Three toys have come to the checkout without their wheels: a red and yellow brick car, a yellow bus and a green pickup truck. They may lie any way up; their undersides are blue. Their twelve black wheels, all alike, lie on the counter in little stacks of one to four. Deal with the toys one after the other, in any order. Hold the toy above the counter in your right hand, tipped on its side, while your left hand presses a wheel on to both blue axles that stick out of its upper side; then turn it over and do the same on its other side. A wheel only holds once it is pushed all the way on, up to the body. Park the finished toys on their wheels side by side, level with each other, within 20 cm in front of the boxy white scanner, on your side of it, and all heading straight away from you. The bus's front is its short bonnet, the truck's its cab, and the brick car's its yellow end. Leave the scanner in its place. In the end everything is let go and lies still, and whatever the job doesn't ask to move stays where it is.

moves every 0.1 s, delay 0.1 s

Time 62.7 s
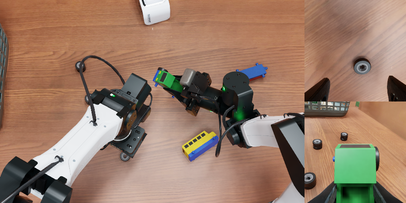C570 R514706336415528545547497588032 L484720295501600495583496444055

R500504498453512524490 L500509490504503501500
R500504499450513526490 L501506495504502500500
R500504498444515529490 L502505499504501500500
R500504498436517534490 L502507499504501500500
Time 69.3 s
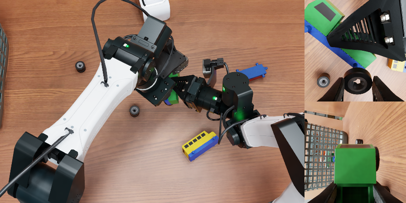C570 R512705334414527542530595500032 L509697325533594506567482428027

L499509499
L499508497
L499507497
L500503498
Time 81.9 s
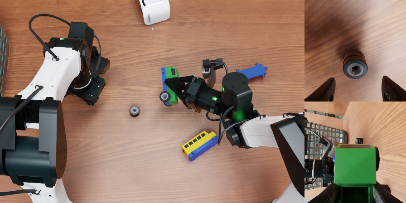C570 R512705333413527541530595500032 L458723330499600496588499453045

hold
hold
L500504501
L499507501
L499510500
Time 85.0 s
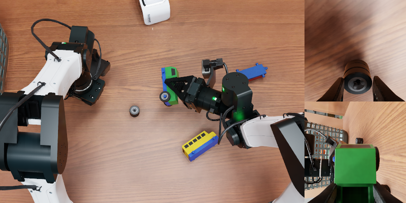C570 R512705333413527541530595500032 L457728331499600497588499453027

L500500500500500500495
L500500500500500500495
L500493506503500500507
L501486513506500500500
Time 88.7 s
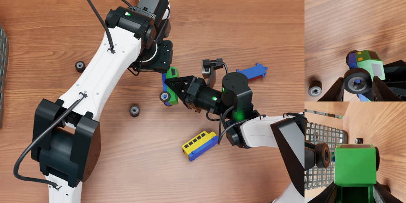C570 R512706333413527541530595500032 L509699341533594507593470478027

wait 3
L498502499499500500500
L496504498498500500500
L496503499
L497502500
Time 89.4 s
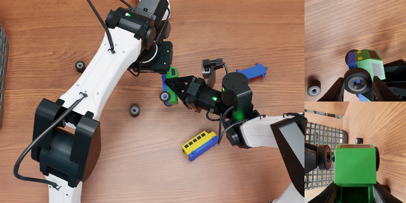C570 R512706333413527541530595500032 L509699340533594506592469478027

L498501500
L498501500
L498501500
L498501500
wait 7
L499501500
L499502500499500501500
L499505499
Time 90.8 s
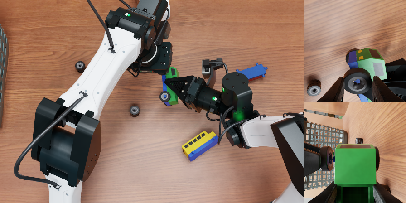C570 R512706333413527541530595500032 L509700340533594505592469478027

L499506500
L500507501499500500500
L501508502
L502508502499500500500
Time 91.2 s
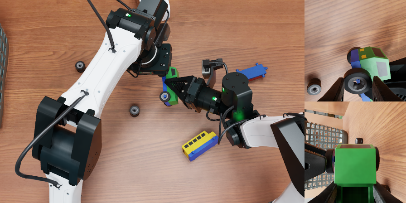C570 R512706333413527541530595500032 L509701339533595503593469478027

L502510502498500500500
R499498501 L502511501
R499496501 L503512502498500500500
R499495501 L502510502
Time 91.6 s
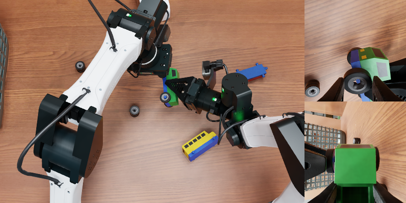C570 R513707333414529542531595498032 L509703339533594501592468479027

R499494501 L502509501
R498493501 L502508501
R498494501 L501508501
R498494501 L501508501
R498494501 L501508501
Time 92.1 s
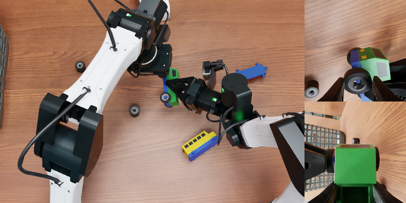C570 R513707333414529542531595497032 L509703339534594501592467479027

R498494501 L501508500
R499496501 L500505500
R499496501 L499504500
R499496501 L499504500
R499496501 L499502500
R500496501 L498500500
R500496502 L498500500499500502529
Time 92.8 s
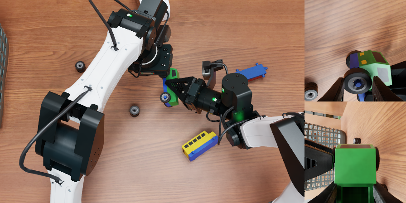C570 R512707333414528542531595498032 L510704340535594500592466479027

R499496501 L498500500499500501529
L500497501501500500515
R499497501 L503494501
R499497501 L503494500
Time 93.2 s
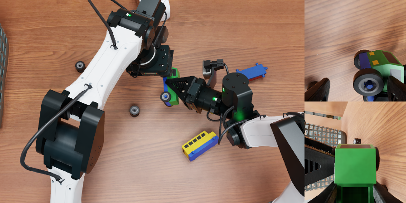C570 R513707334414528542530595498032 L508706340532595499593468481055

R499497501 L503494500
R500497501 L500488500
R500497501 L498482500
R499497501 L494471500
L491463501
R499504503499502497490 L482465501504500500500
R498510507496505494490 L471470499504499502500
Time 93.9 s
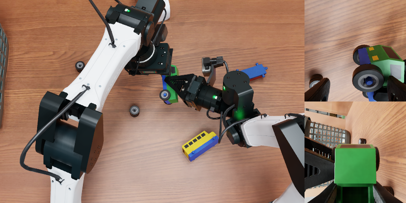C570 R511703334412525541529596503032 L506701338531595497593469481055

R496513512495507490490 L461479498505497504495
R495512517496508487490 L456484498507497506495
R494512517497508486490 L455488496507497506494
R494513519498509484490 L458496497507497507494
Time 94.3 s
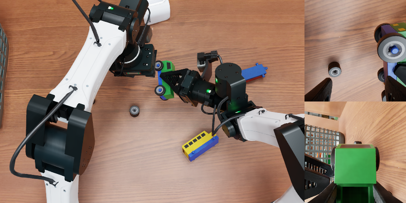C570 R508704339417536543538592498032 L494702336525597495596475485049

R494514520498509482490 L459502497507497507495
R495514521499509481490 L459505496506497508500
R496514522500508481490 L458507496505498508500
R496518521499508479490 L459507497505498508500
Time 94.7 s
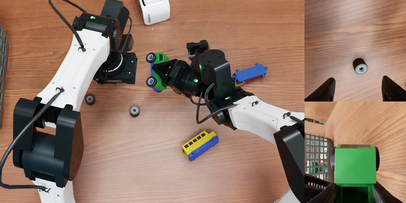C570 R504703345425548546552585496032 L482709333517598495598483488045

R497524520498507478490 L460507498505498508500
R497530519497506477490 L460508498505498508500
R498534518496506477490 L459508498505498508500
R498534518496506477490 L459507497505498508500
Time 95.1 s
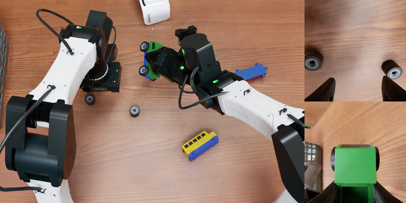C570 R500702351437560549566575495032 L470718331510599494599490491045

R497532519497505474490 L463511498504498508500
R496532521497504471490 L467514499504498508500
R500531516498503477490 L477507501504499506500
R500531517499503476490 L484507500502499505500
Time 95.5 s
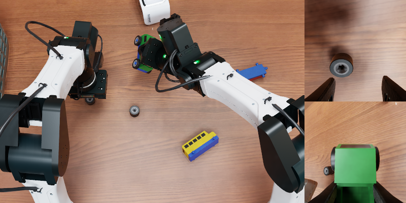C570 R496703357450571549580559494032 L461724329503600495600496493045

R501535517497502472490 L490509502502499504500
R496536520497501469490 L492507501502499503500
R495536520498500467490 L493504499
R497538520499499467490 L494499500
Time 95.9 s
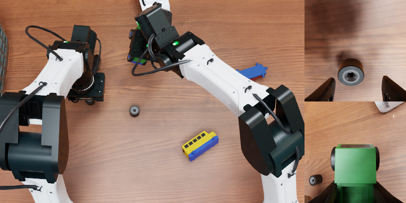C570 R493706363469583547592538495032 L460727329501600495600499492045

R499541522500498467490 L495497502
R503547518500499472490 L495497501
R507551514500500477490 L496497501
R511552508498501481490 L497497501
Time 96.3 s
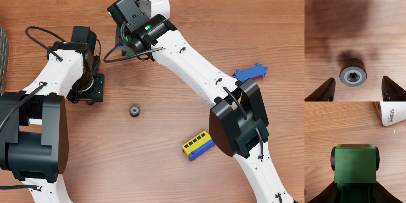C570 R489710369483586548598519500032 L459728329500600496600500493045

R512548505497501483490 L498496502
R511544502497501485490 L499496502
R511542500497502487490 L500496501
R511541498497502489490 L500496501
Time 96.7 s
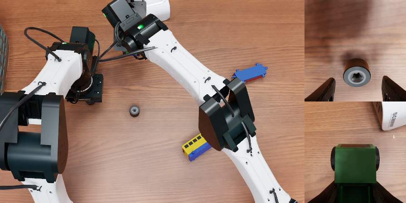C570 R489715373490587549599511501032 L458728329500600496600500493045

R511542496496502490490 L500496501
R511543496496502490490 L501495502
R511546496496502490490 L501496502
R512546495495502490490 L500497501
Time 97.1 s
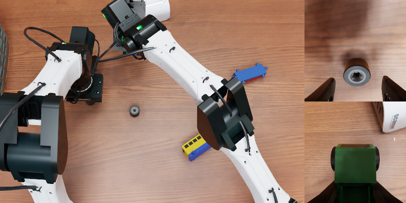C570 R489716373490586550599510502032 L458727329500600496600500493045

R512543494495503490490
R513541494495503490490
R513539494495503490490
R512537494496503491490
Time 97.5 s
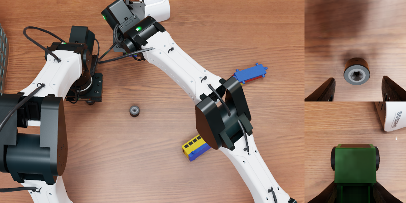C570 R489719374491587549600509502032 L458727330500600497600500493045

R512535494496503491490
R511531493496502492490
R508523494496502494490
R506514494497501496490
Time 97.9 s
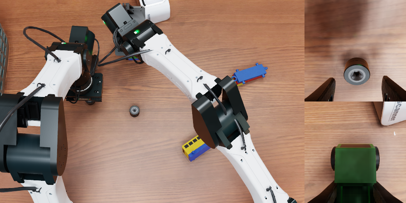C570 R491725373497588548600503501032 L458727330500600497600500493045

R502506497
hold
hold
hold
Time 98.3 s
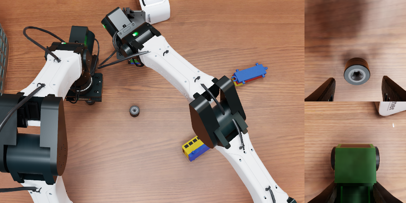C570 R492728372500589546600500500032 L458727330500600497600500493045

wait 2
R499498500
R499497501
R499497501
R499497501501500501526
R499497501501500501526
R500498500500500501521
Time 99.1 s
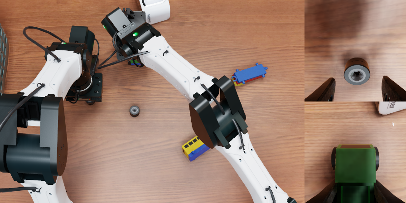C570 R492728372500589546600500500044 L458727330500600497600500493045

R500497500
R500497500
R500497500
R500489500501500501500
R500481500502500502500
R500462500505500504500
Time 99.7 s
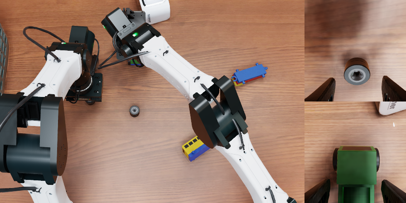C570 R492728372500589546600500500054 L458727330500600497600500493045

R499444501507500506500
R505436491505504509518
R511440479500507510518
R518463468494510508510
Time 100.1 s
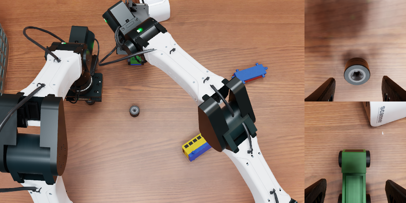C570 R494715370497587549600505498066 L458727330500600497600500493045

R519484463489512507500
R518500464487512506500
R518505463486513506500
R519501462486514506500
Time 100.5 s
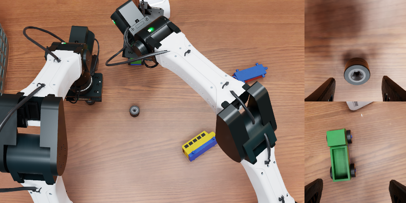C570 R501709359499591541599508486070 L458727330500600497600500493045

R517496465488514506500
R517493466489515506500
R519495464488515505500
R518497467489514504500
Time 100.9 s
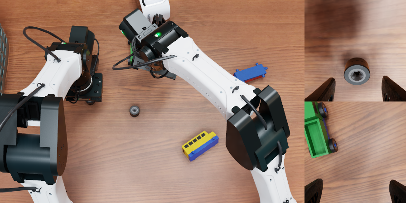C570 R508709345503596526595506469070 L458727330500600497600500493045

R518498467489515503500
R520499464488517503500
R518498467489516502500
R518498467489516502500
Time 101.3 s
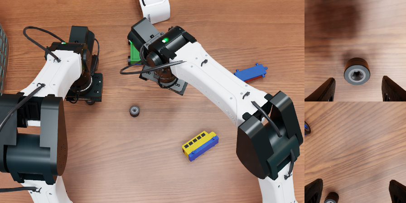C570 R514709336505599516590502457070 L458727330500600497600500493045

R519498465489517501500
R518499467489516501500
R518499467490517501500
R519499465489518500500
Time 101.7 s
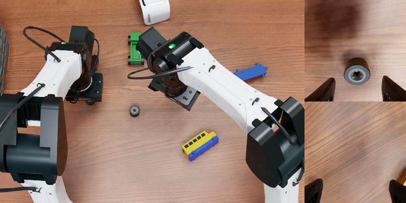C570 R520708325509600504583495444070 L458727330500600497600500493045

R518499468490516499500
R518500468490517499500
R519501468490518498500
R519501469490517498500
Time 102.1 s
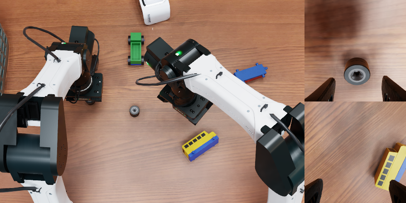C570 R526708314512599492573486433070 L458727330500600497600500493045

R515503475491516498500
R513505480492514498500
R511506483493512498500
R510505485494511499500
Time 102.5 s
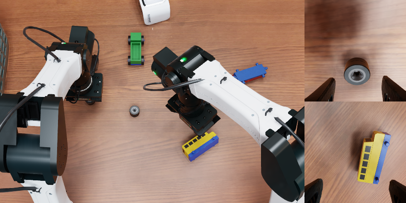C570 R530710307514597483563478425070 L458727330500600497600500493045

R509503488495509499500
R507503491496507500500
R505505493496506500500
R505506494496506500500
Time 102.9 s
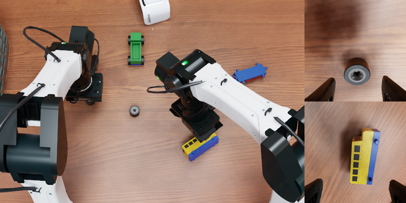C570 R532711303515596478557473422070 L458727330500600497600500493045

R504507496497506500500
R504508496497506500500
R503507497497505500500
R502505499498503500500
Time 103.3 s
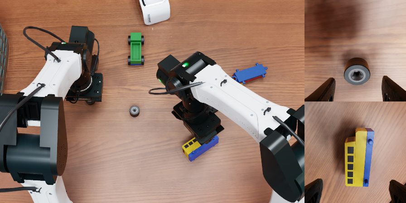C570 R533713302516596476554471421070 L458727330500600497600500493045

R501504500498503501500
R502504500498502501500
R502504499498502501500
R502504499498502500500
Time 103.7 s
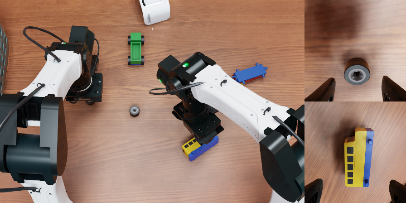C570 R533713302515596475553471420070 L458727330500600497600500493045

R501503499
R500502500
R500502500
R500502500
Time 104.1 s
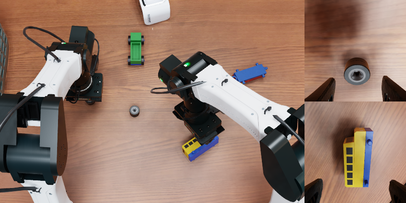C570 R533713302515596475552471420070 L458727330500600497600500493045

R500502500
R500502500
R500502500
hold
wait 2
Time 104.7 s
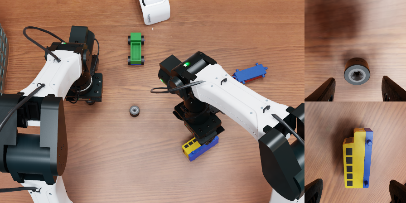C570 R533714302515595474552470420070 L458727330500600497600500493045

hold
R501507498500500500510
R501513496500500500510
R504519492499500500506
R505520490
R505518490
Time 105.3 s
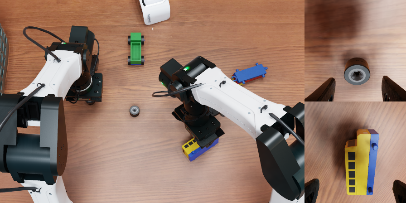C570 R534718301514596475552471420078 L458727330500600497600500493045

R504514491
R503511492
R502509493499499499490
R502509493499499499490
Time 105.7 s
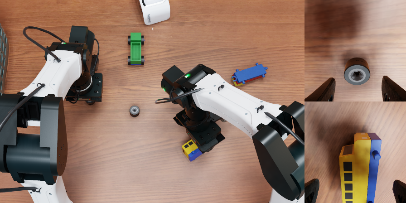C570 R535723300514596474552471420076 L458727330500600497600500493045

R502509494499499499493
R502509494
R502508494
R502505495
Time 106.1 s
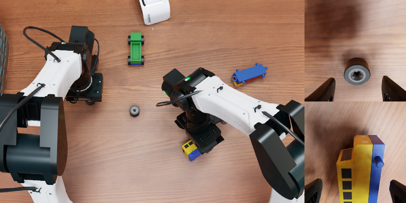C570 R535726299514596474552471419071 L458727330500600497600500493045

R501502495
R500501496
R500501497
R500501497
R500501497
R500501497
R500501497
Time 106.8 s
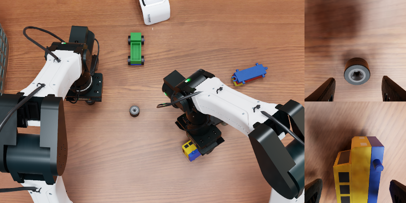C570 R536726298514595474551470420071 L458727330500600497600500493045

hold
hold
hold
hold
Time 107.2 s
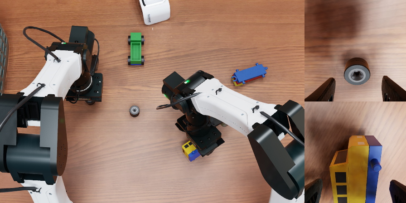C570 R536727298515595473552470420071 L458727330500600497600500493045

R500499501500500500460
R500499500500500500460
R499500501500500500460
R499500501500500500461
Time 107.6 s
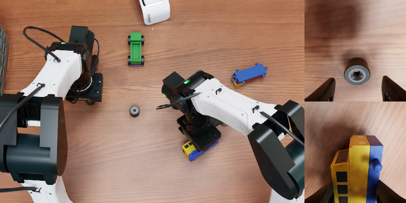C570 R536727298515595474552470420040 L458727330500600497600500493045

R499500501500500500461
R499500501501500501461
R498495503502500502490
R498490504503500504490
R497485508507500508490
R496480512511501511490
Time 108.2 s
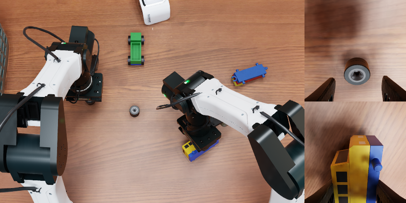C570 R536727298514596474552471420040 L458727330500600497600500493045

R495478516515501515490
R497479519517500517490
R499484519518500517490
R500487518518499516490
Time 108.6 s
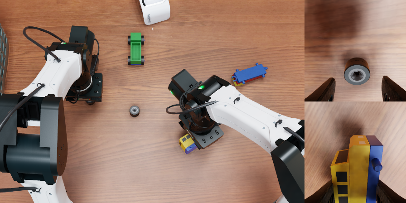C570 R533723303499600491554493416040 L458727330500600497600500493045

R500489516518499516490
R501489516518498515490
R501488517518498515490
R500488518519498514490
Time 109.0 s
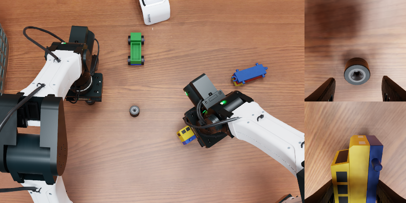C570 R532723309481598511552519417040 L458727330500600497600500493045

R500489518520498514490
R500489517520498513490
R501489516520498512490
R500489517520498511490
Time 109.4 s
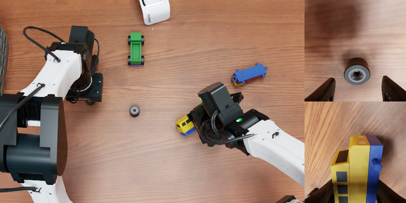C570 R531722315467589532547545424040 L458727330500600497600500493045

R501492518521498511490
R501494518521498510490
R503495511513498506490
R503500508509498503490
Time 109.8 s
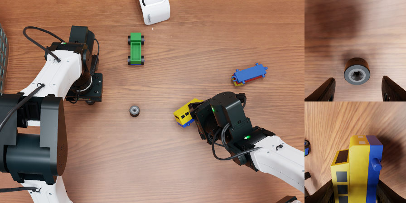C570 R530721321455574551539567437040 L458727330500600497600500493045

R501501510509498503490
R501502510509498503490
R502503507507498501490
R502503507506499501490
